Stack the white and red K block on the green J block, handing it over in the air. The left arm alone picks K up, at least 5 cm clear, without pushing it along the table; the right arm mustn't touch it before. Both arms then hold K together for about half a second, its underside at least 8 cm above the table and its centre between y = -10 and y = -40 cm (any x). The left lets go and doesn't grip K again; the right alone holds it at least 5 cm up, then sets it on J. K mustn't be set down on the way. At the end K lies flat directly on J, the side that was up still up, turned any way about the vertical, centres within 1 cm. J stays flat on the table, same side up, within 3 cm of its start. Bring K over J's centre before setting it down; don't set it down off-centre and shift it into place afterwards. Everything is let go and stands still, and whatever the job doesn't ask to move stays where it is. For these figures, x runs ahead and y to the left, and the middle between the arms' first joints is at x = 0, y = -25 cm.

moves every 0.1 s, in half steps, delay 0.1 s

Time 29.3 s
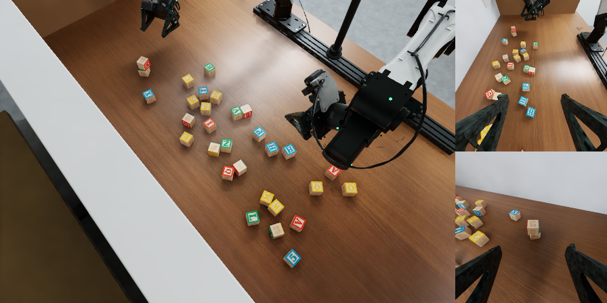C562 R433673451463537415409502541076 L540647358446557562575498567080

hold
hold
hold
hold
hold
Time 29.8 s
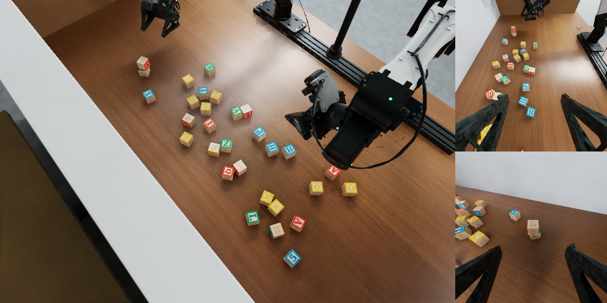C562 R433673451463537415409502541076 L540647358446557562575498567080

hold
hold
hold
hold
hold
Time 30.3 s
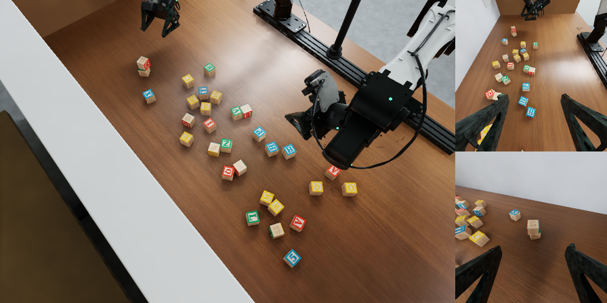C562 R433673451463537415409502541077 L540647358446557562575498567080

hold
hold
hold
hold
hold
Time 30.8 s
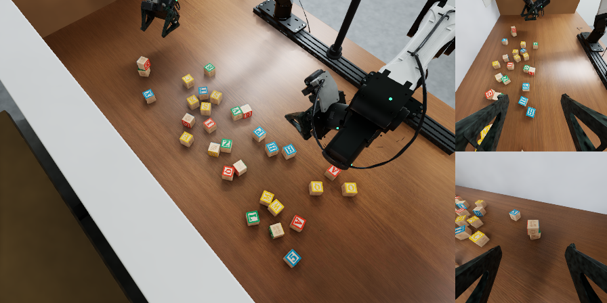C562 R433673451463537415409502541077 L540647358446557562575498567080

done
